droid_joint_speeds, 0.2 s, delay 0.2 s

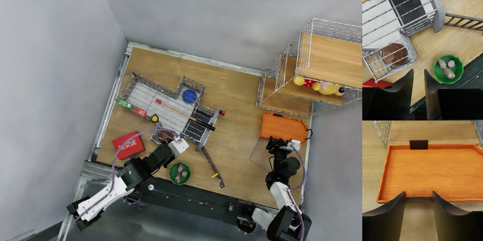R joints -13 87 26 44 -13 -3, 392 -361 84, 95 0 -30, 0 -100 -1, 44. L joints -41 60 68 -55 -1 -1, 202 137 228, 52 -43 -74, -63 -77 1, 16. Camera 172 93 1117, 19 4 -98, 23 -97 0

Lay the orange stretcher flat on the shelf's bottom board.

[-0.01, 0.01, 0.00, 0.01, -0.01, 0.02, 1.00, -0.45, 0.28, 0.11, 0.12, -0.11, -0.11, 0.86]
